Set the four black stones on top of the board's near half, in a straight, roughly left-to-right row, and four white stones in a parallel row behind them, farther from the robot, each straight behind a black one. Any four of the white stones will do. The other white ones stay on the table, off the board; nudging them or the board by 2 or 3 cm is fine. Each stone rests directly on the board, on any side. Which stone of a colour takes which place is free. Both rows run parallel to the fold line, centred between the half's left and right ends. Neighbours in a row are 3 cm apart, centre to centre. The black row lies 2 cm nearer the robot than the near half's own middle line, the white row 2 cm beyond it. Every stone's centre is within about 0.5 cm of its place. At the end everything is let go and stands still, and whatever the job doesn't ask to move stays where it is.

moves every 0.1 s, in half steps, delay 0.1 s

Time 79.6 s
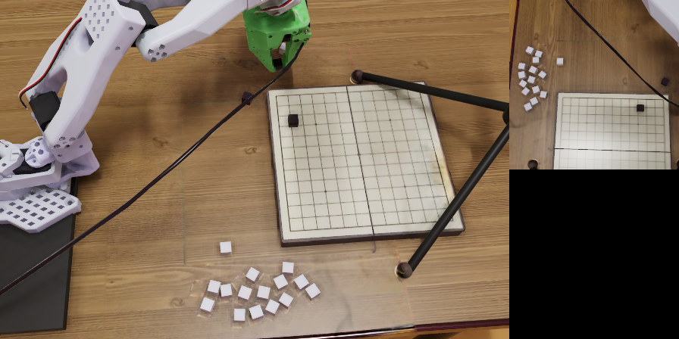C563 R510623348507600505401508487009

R512470441498504498491
R513484427496506502491
R513494425496506504491
R511498427496506504491
R506498456
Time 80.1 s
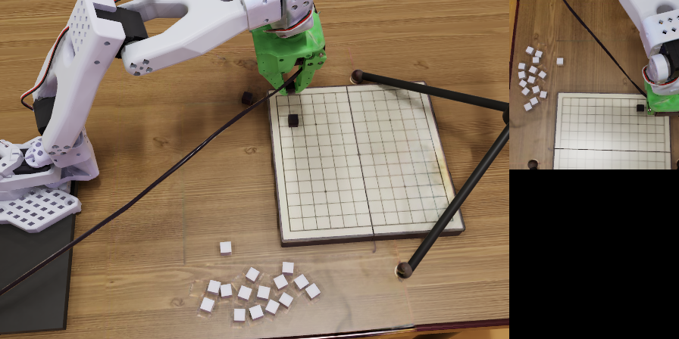C563 R514618334509600504401509490009

R503508468498504504491
R506516464
R506518460497504506491
R505512472
R502518482
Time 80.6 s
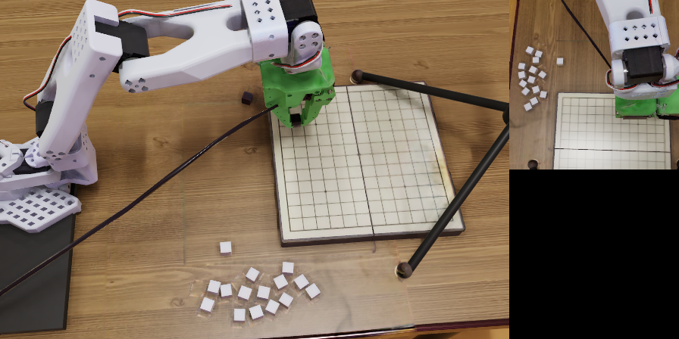C563 R514620325506600502401506492009

R501520488500502502491
R499520490500504504491
R499518490
R499512490
R499512492
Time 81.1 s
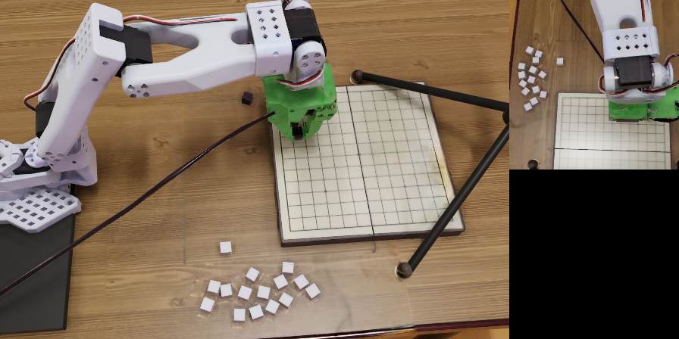C563 R515623324506600501400506493009

R499516494
R499518494
R499512494
R499508494
R499504494
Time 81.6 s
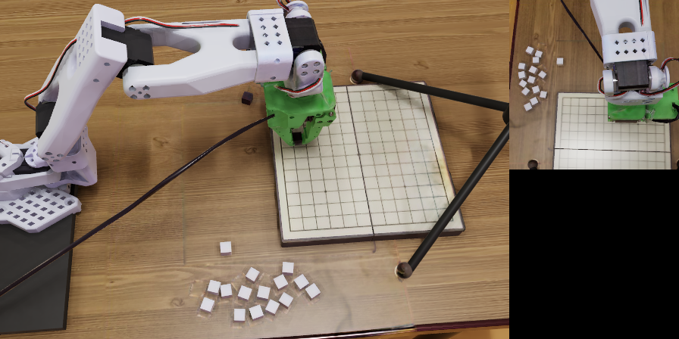C563 R515625323506600501400506493009

R499504494
R499504494
R499504494
R500502496
hold
hold
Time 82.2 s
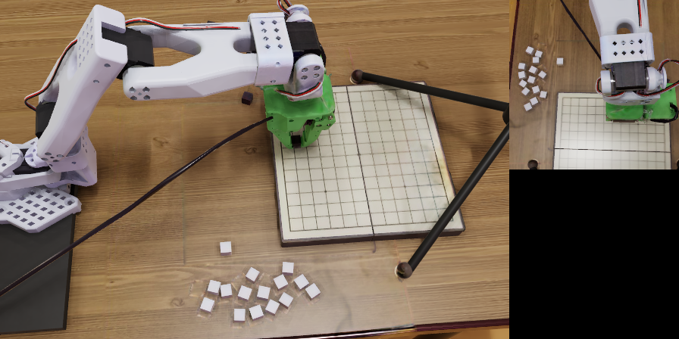C563 R515626323504600501400505494009

hold
hold
R500500500500500502514
R498500500500500502514
R496476500500500500511
R494452499
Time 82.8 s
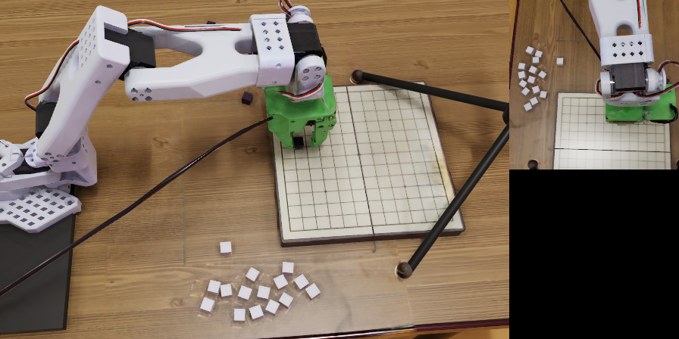C563 R515626323503600501400503494021

R495450512500506496500
R491460525503514494500
R478476544502516498500
R468486563502512500500
R463494569502508500500
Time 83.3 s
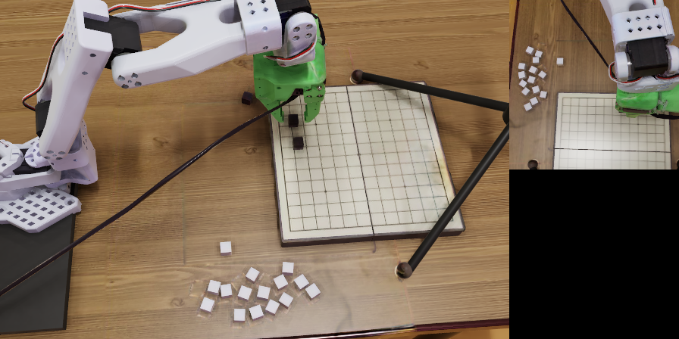C563 R511618328503600501400503505022

R463498567502508500500
R465498565502508498500
R465500567502506498500
R465500567504506498500
R463504565502506498500
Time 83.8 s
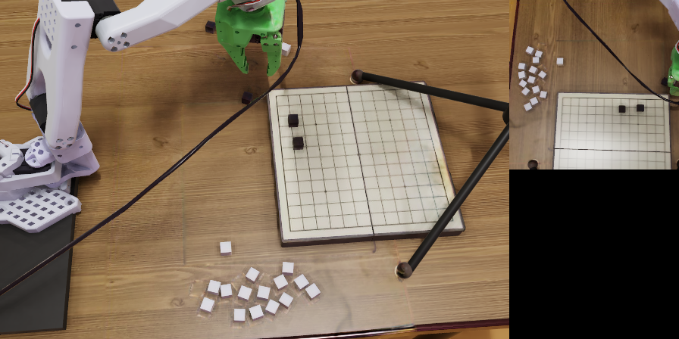C563 R502618344501600502401501515022

R461506565502508500500
R461510567502508500500
R466510563502506500500
R478506538
R481506532500504500500
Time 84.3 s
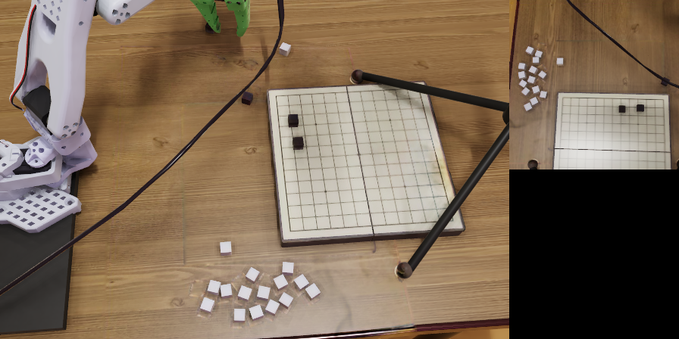C563 R494620359502600504403501522022

R478508536500508502500
R475508534500506502500
R479506526
R484508521500504502500
R486510515498508502500
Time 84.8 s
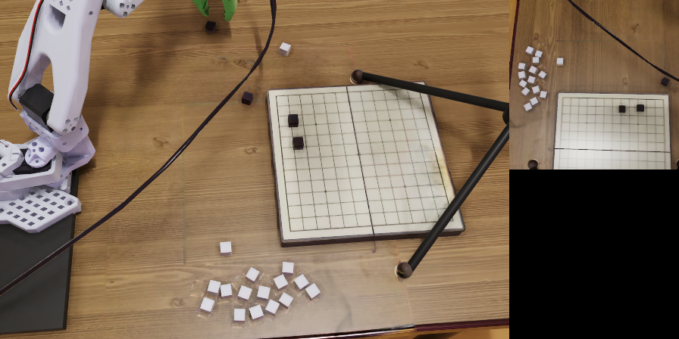C563 R490622366502600506404501528022

R487510513498506502500
R489510513498506502500
R491506509
R494508503
R494512501
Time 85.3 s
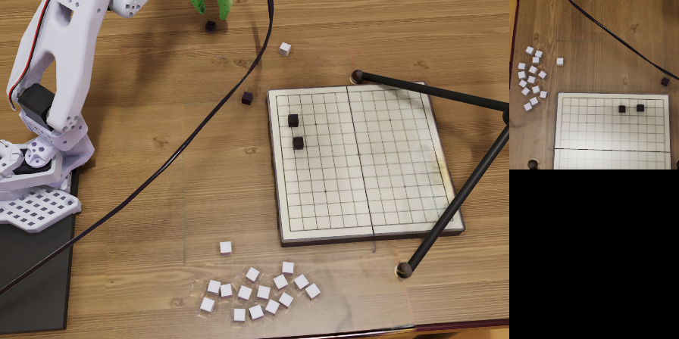C563 R489624368501600505406500533022

R494510503
R496502504
R497498506
R497498506
R496498504
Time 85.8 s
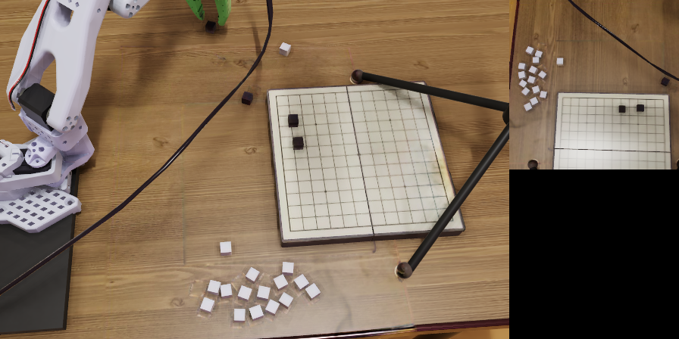C563 R488626368500600503406499533022

R495498506
R498498504
hold
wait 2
R498508500
R498514500
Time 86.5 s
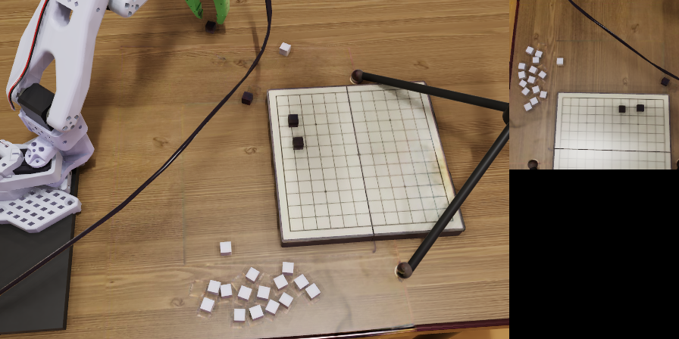C563 R488626368500600503406499533022

R500512498
R500510498
R500510500
R500510500
R500506500500500500478
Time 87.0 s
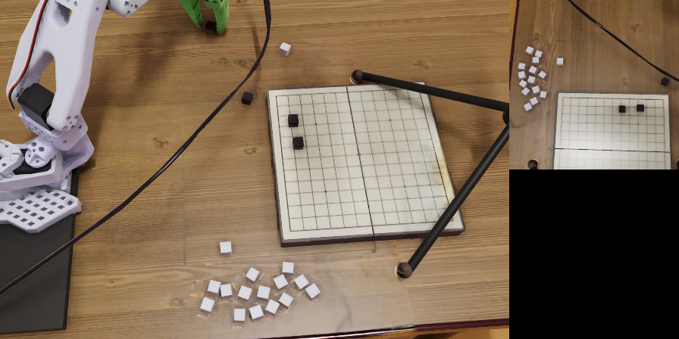C563 R488630368500600503406499533022

R498502498500500500478
R500500498500500500489
R500500498500500500491
R500500500500500500491
R500500500500500500491
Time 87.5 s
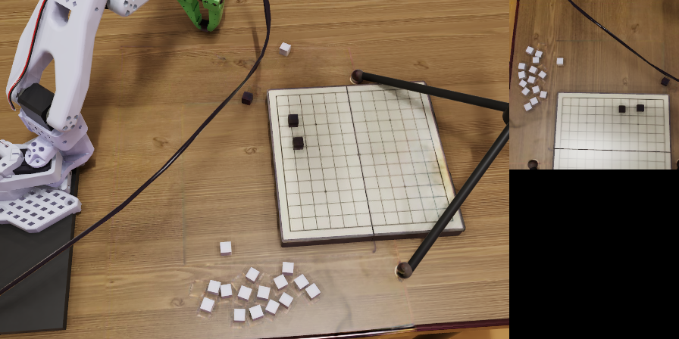C563 R488630368501600504406499533009

R500476498
R500452500
R509448493502494498491
R514458483504488496491
R522470462500488498491
R532478443496490500491
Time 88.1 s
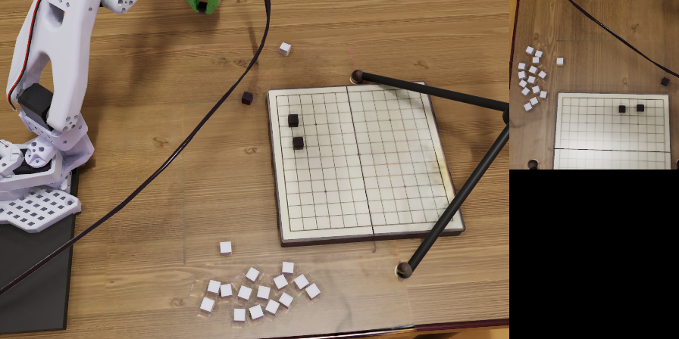C563 R488621366502600505404500527009

R537484435498492500491
R537488435498492498491
R536490439500494498491
R536492437500496498491
R537492435500494498491
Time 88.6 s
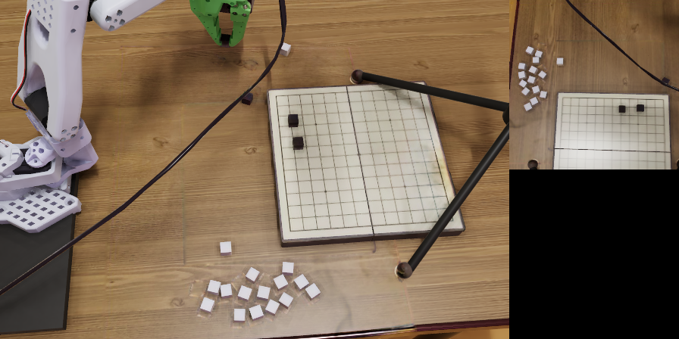C563 R496619351500600501401500517009

R534494437500494498491
R534496437500494498491
R537498435500494498491
R534498437500496498491
R534502437498494498491
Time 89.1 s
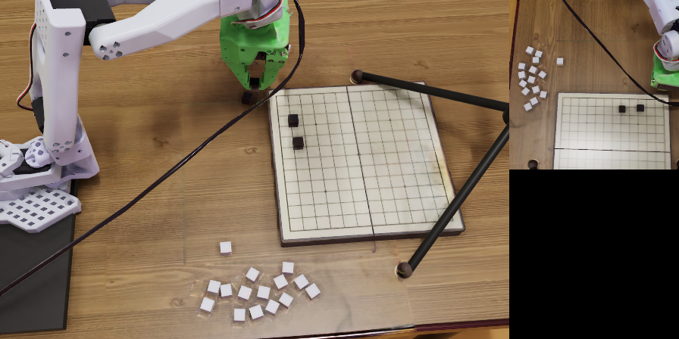C563 R504618335501600501400501509009

R535506435498494500491
R530510437498496502491
R516508461
R511512469500498504491
R513514467498492504491
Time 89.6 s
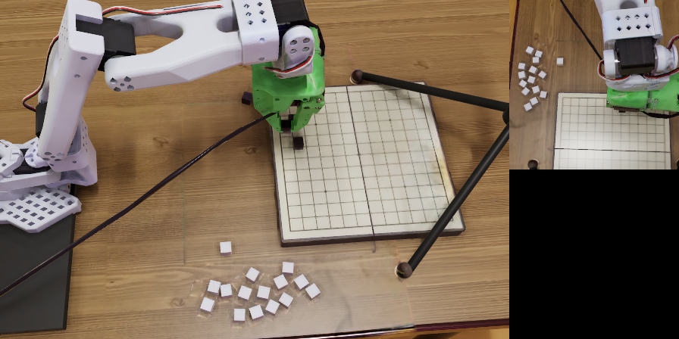C563 R512619323504600501400504504009

R512516463498494504491
R509512471
R506514480500496502491
R503516486500494502491
R501518488500494504491
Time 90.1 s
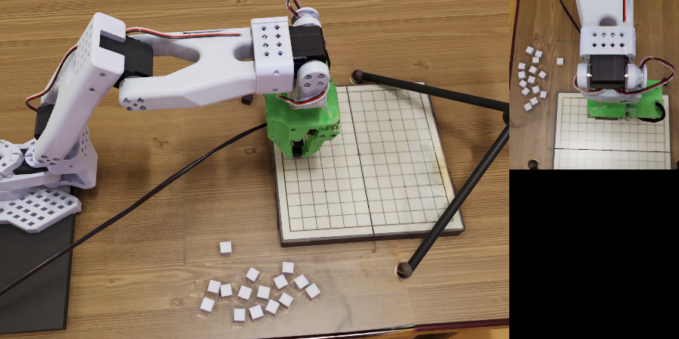C563 R515622317503600500400503496009

R503516488
R503516490
R501516494
R501516494
R498510496
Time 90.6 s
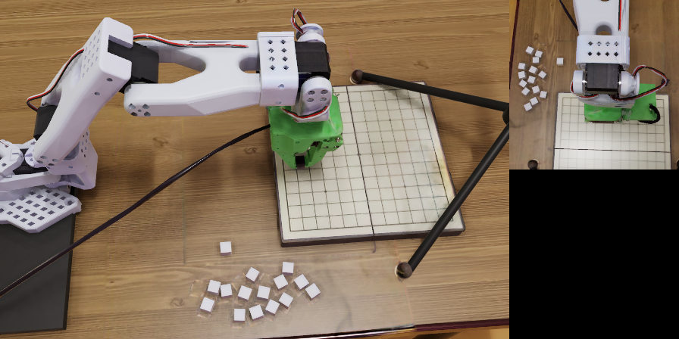C563 R516625316503600500400503494009

R498504496
R499504494
R501502494
R500502496
R498502496
R500502496
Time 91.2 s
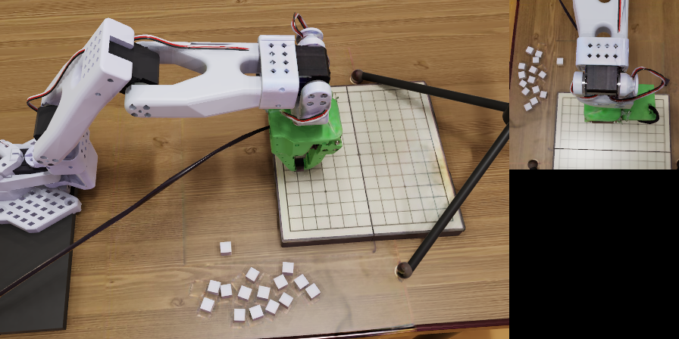C563 R515626316502600500400502494009

hold
hold
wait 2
R500500500500498500514
R500500500500498500514
R498476500500500498511
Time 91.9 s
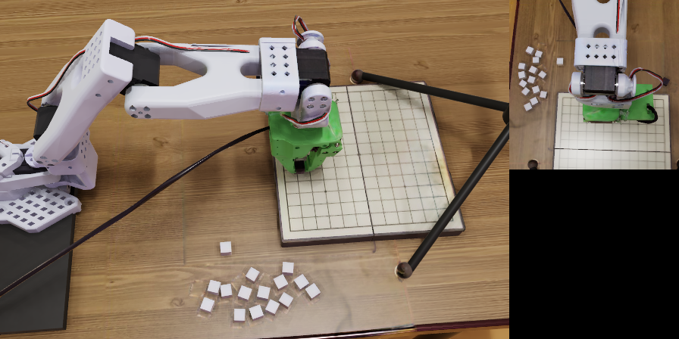C563 R515626315502600500400502493015

R496452500
R493450505501486494500
R495460514501474490500
R486476523500470496500
R483484528500468500500
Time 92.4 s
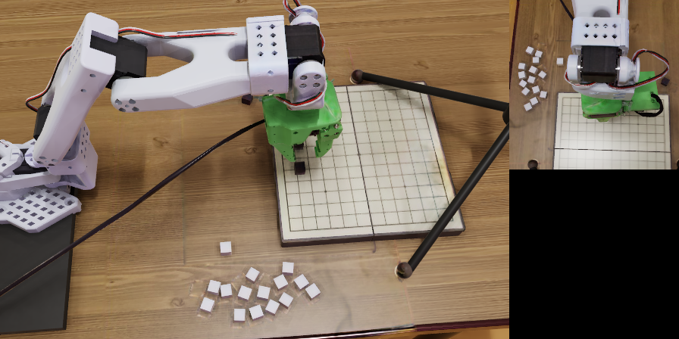C563 R514618316505600500402505483022

R481488534500466502500
R481492534500466504500
R481496534500466504500
R479498534500468504500
R481498532500468502500
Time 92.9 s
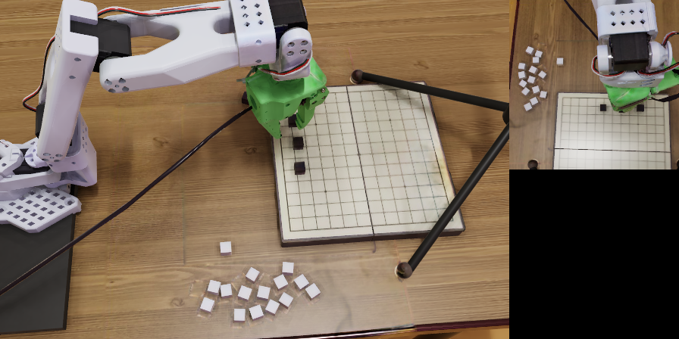C563 R510618323502600501410502456022

R481498532500466500500
R483500532500466498500
R483502534500466498500
R483502532500468500500
R483502532500468500500
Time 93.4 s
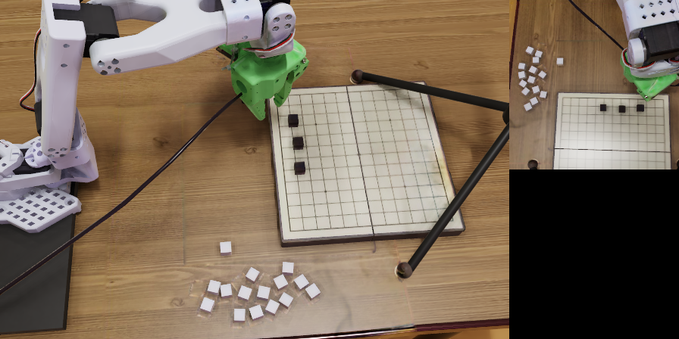C563 R505619330499600500426499432022

R483504532500466498500
R481506532500466498500
R481506530500468498500
R485506527500470498500
R490504519500480500500
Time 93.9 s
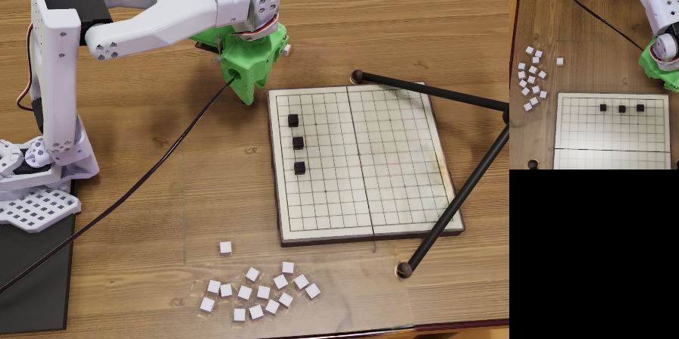C563 R501622337499600500448499414022

R493506513500484500500
R493510513500482500500
R491512511500482500500
R489514509500482502500
R493508507500490502500
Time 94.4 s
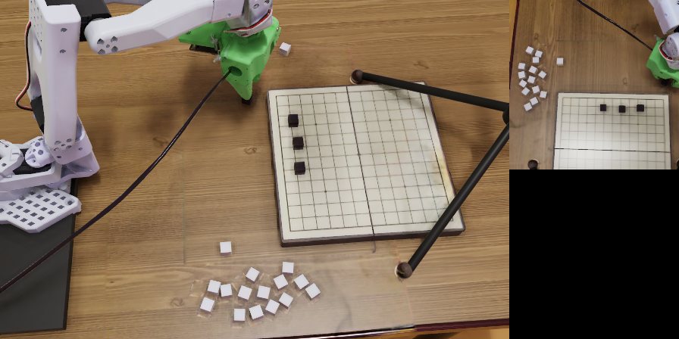C563 R500623340500600501461501408022

R495508506
R496512504
R496512504
R494506503
R496502504
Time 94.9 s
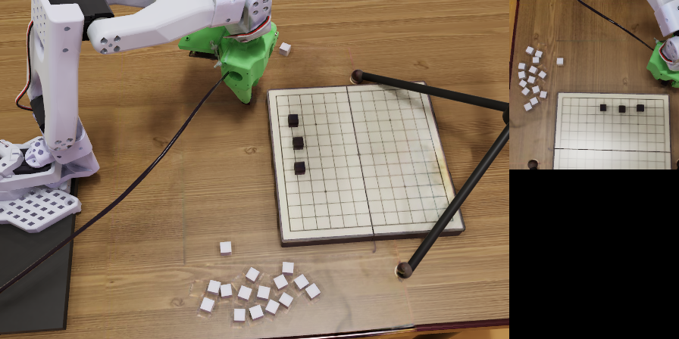C563 R500626340500600501463501407022

R496500504
R498500504
R498500504
hold
hold
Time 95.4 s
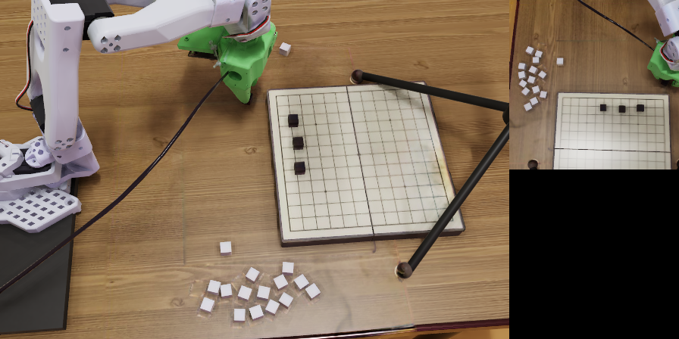C563 R500626341500600501464501407022

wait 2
R498508500
R498512500
R496516500
R498516500
R498516498
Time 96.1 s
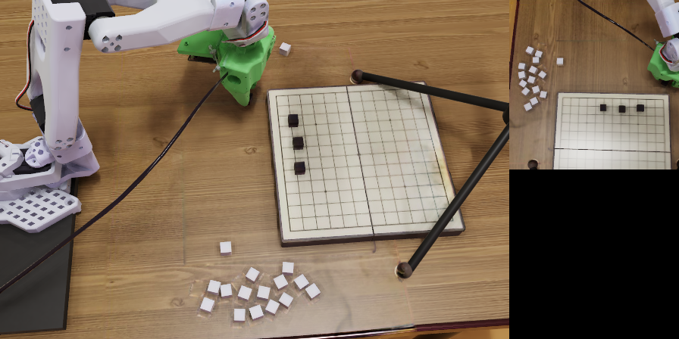C563 R499628341500600501464501407022

R498514500
R498510500500500500478
R498506500500500500478
R498502500500500502489
R498502498500500502491
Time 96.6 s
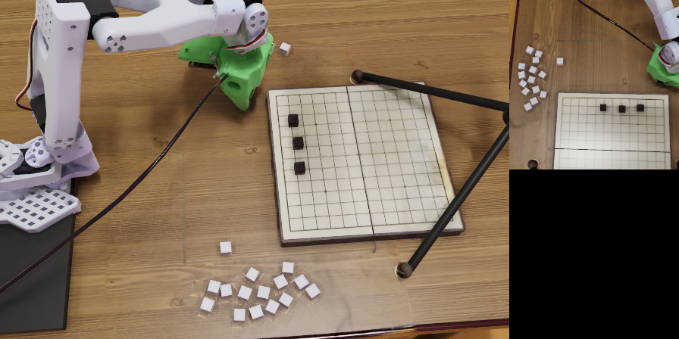C563 R499630341500600501465501406009

R498502498500500500491
R498502498500500500491
R498478500
R500454500
R505448492500518500491
R513450487503534494491
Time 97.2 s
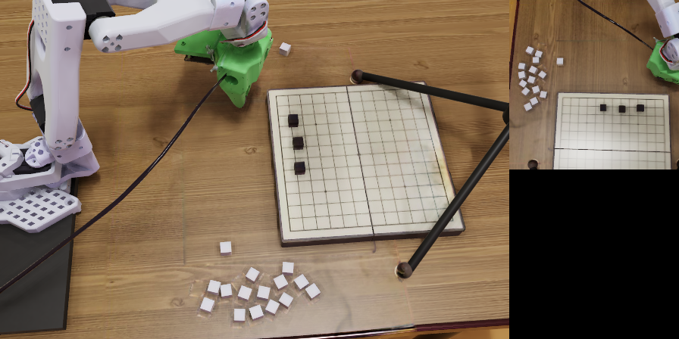C563 R498626340497600499463498407009

R519464472502538496491
R528468459503540494491
R529478449502542496491
R529484447500542496491
R527488446500542496491
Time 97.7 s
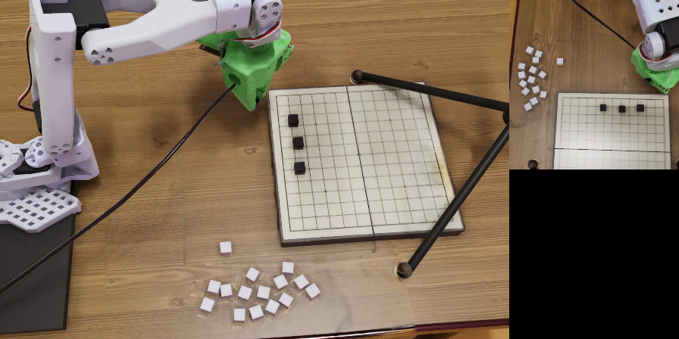C563 R503620333500600501436500423009

R527492446500542496491
R525498446500542500491
R523500446500542500491
R523504446500542500491
R525506446500540500491
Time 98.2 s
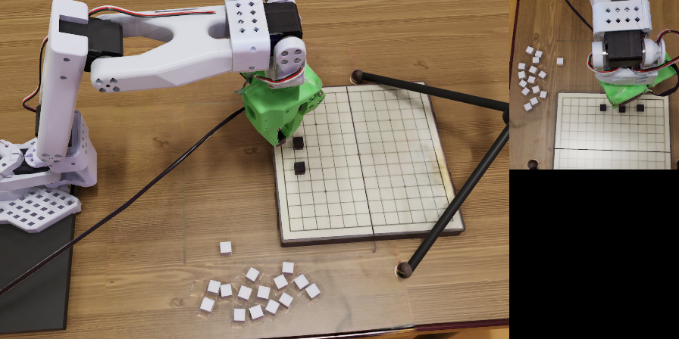C563 R510619320503600501413503451009

R513504465500524500491
R511506471500522500491
R513510469500526500491
R511510467500526500491
R506504479500516500491
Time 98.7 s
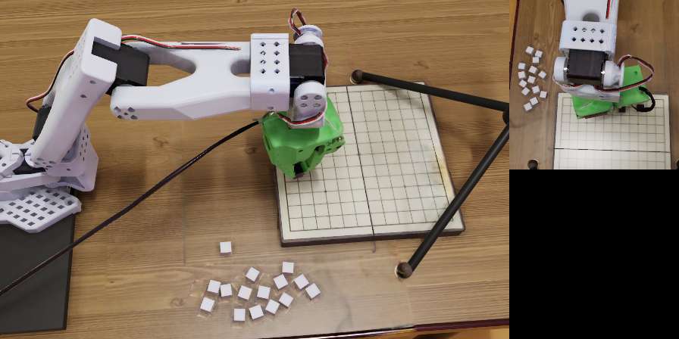C563 R515621312503600500404503473009

R506508484500518500491
R503510486500524500491
R503512486500522500491
R505510488500520498491
R503512490500512498491
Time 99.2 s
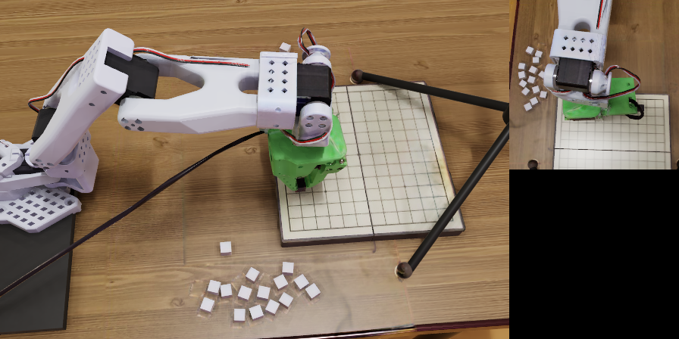C563 R515623309502600500401502487009

R501512492
R501510494
R501504494
R500500496
R500498496
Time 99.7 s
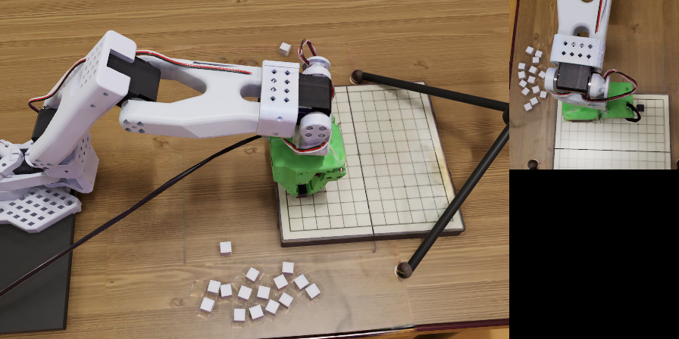C563 R516626309502600500400502491009

R503498494
R503498494
R503496494
R500498496
hold
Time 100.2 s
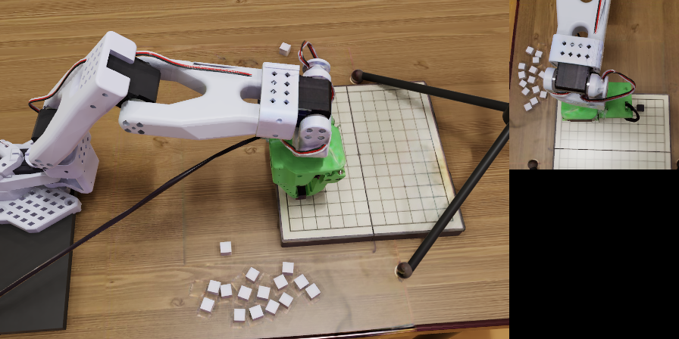C563 R516626308502600500400502492009

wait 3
R500500500500500500514
R500500500500500500514
R498476500500500500511
R496452502500500498500
R491450493
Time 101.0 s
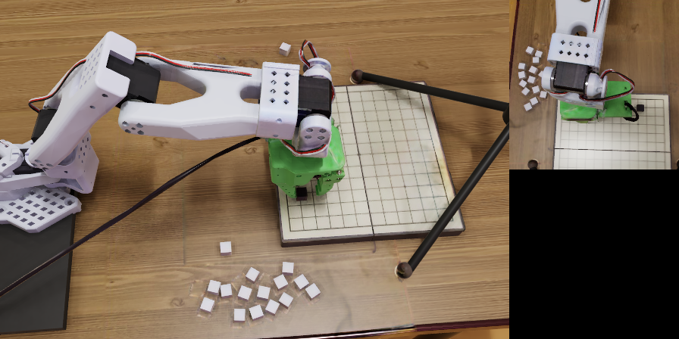C563 R515624308502600500400502492022

R481460486499500494500
R462478474500500502500
R449490467499496506500
R447502463
R449508467
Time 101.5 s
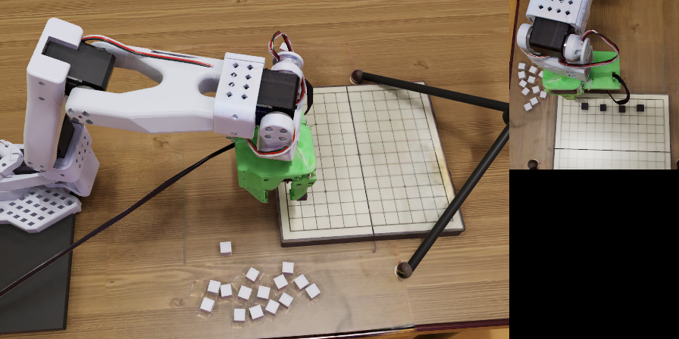C563 R506618302500600500400500493022

R470504481
R477506484500500500500
R474510481
R472512481
R481508486
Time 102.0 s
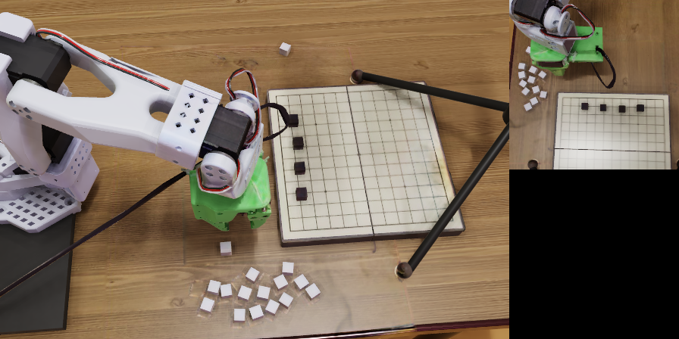C563 R497621297499600500400499493022

R487508491500498500500
R491510493
R492510495
R494510495500498500500
R498504498
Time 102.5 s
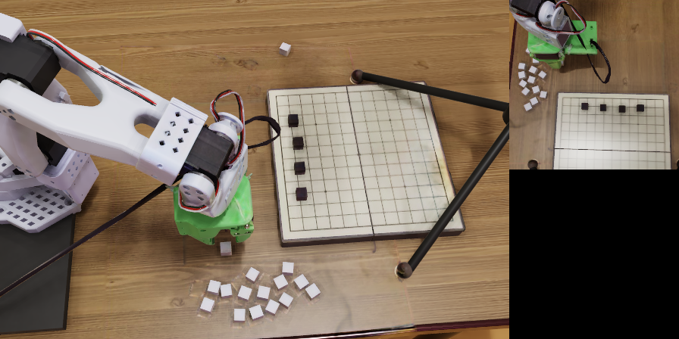C563 R494624295499600500400499493022

R500506498
R500512500
R498510500
R498506500
hold
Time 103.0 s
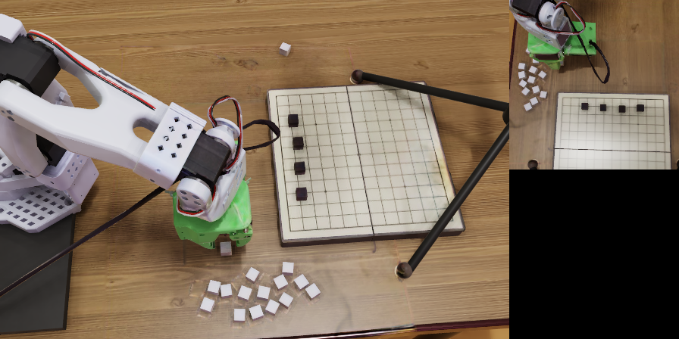C563 R494625294501600499400500493022

hold
hold
hold
hold
hold
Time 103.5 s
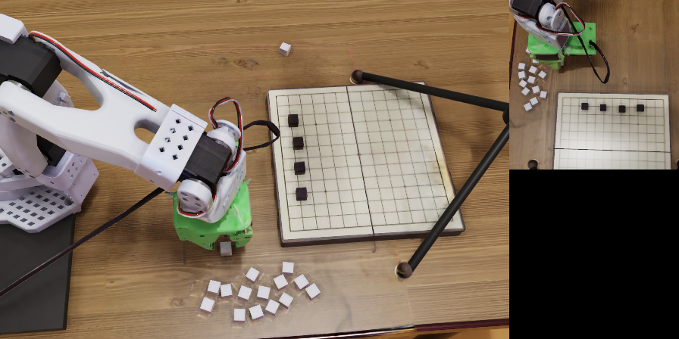C563 R494626294500600499400500492022

hold
R500508502
R498514502
R496516502
R498516502
R496516502
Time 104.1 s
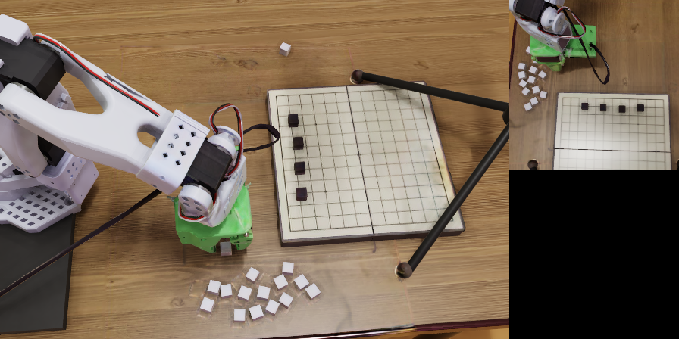C563 R494628294501600499400500492022

R496514502
R498508502500500502478
R498504502500500502478
R498502502500500500489
R500502500500500500491
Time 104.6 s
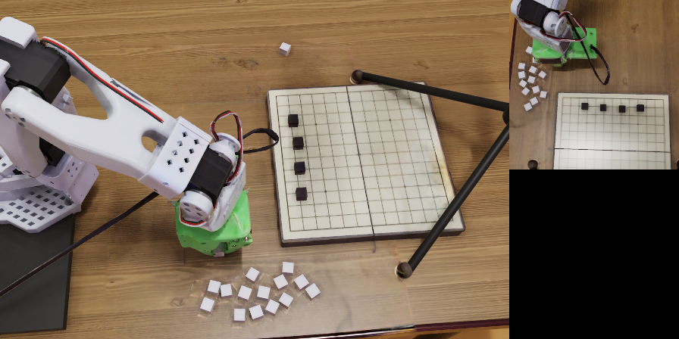C563 R494630294500600499400500492010

R500500500500500500491
R498502502500500500491
R498478502
R500452500
R511448507499500494491
R523458516495500487491
R531472535497500490491
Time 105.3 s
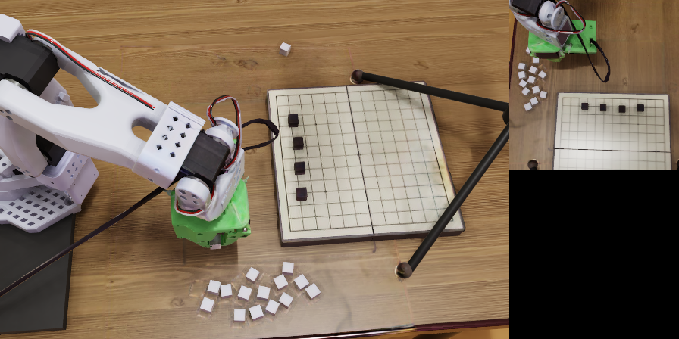C563 R494624295500600499400500493010

R541478550499498488491
R543488556499496488491
R541496556501496490491
R542498558503498492491
R546498561503498492491
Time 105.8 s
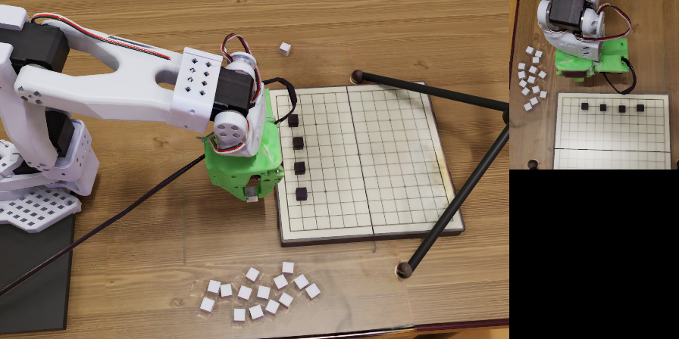C563 R503621305509600499401509493010

R543500556503496492491
R541502556505496494491
R542502558505498494491
R536504558504498496491
R529506549504496496491
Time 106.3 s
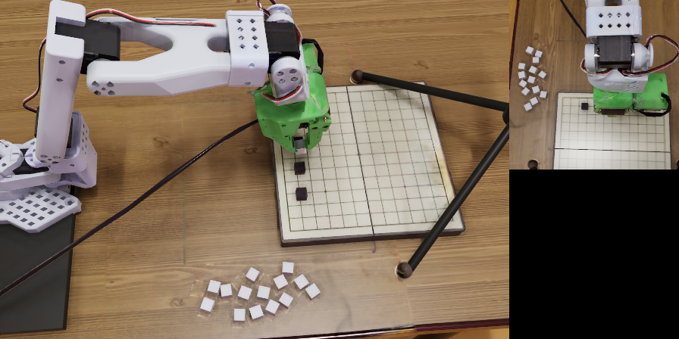C563 R516621319518598502402518493010

R524504541
R519504532502498498491
R514504525
R510504521502500498491
R508506517502500496491
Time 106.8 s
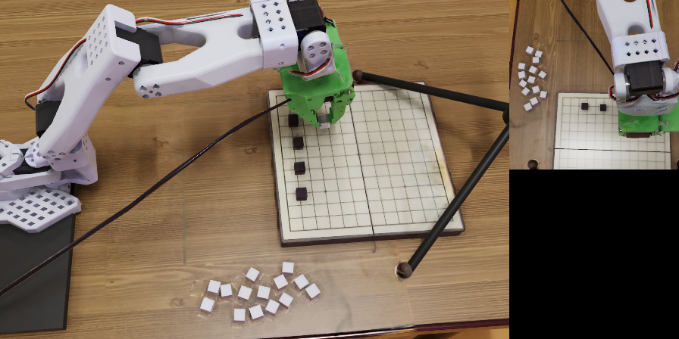C563 R523622328521598505403521492010

R506506517502498496491
R508504517503500494491
R505506513
R501510506
R499510506
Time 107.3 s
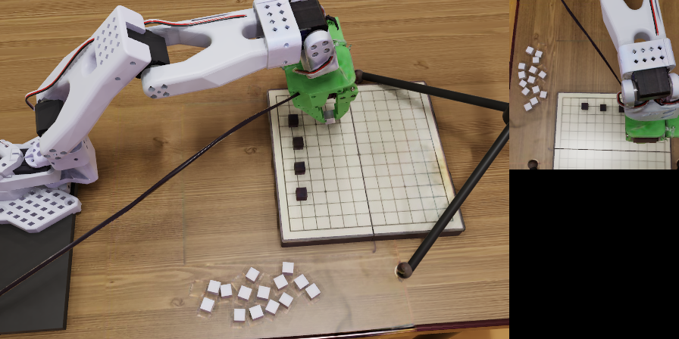C563 R524624331524597506403524493010

R499504506
R498502504
R497500506
R499498506
R499496506
